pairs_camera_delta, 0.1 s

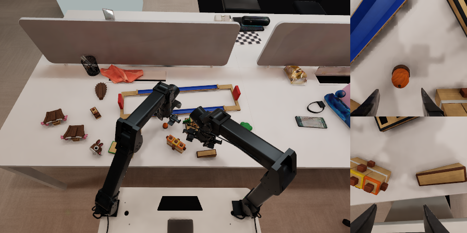R 105 120 860, -16 44 89, 95 32 1, 53. L -52 27 988, -3 53 85, 83 49 -28, 51. Camera 915, 2 -53 -85

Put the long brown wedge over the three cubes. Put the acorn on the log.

R: position x=+11 y=+3 z=+0 rotation rx=-2.4 ry=+6.1 rz=+9.1 grip=+1 | L: position x=+0 y=+0 z=+0 grip=-1
